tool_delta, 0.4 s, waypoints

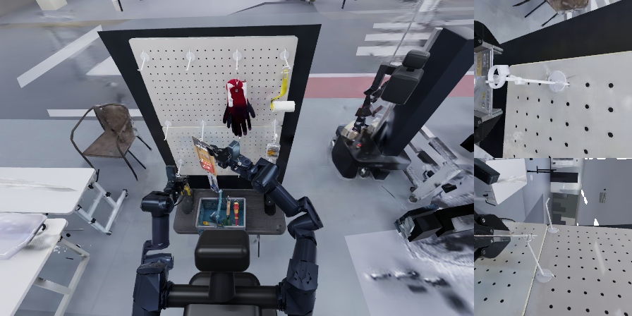R -153 684 682, -81 -5 58, 58 -6 81, 2. L -364 960 723, -4 50 87, 100 0 4, 69. Camera 1318, -3 74 67, 100 3 0

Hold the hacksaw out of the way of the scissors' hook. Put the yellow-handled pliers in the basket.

R500500500500500500498 L487496464500501500459
